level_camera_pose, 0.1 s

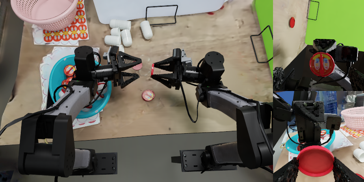R 62 624 290, -99 5 13, 14 17 98, 48. L -3 631 301, 97 13 20, 10 -98 17, 93. Camera 815, -1 94 33, 100 1 0
R516656323401505513514517598048 L499658325597513520510402517093

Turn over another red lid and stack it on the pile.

R512653323401502513513512598037 L502653324598504518502401513094
